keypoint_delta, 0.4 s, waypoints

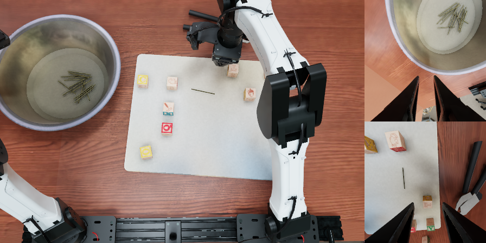R 117 756 435, -5 100 4, 14 -4 99, 51. L -453 661 329, -5 99 9, 77 10 -63, 27. Camera 856, 1 95 31, 100 -1 0

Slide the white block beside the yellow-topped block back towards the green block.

R535535502515496479513505488 L500500500504500498497500503
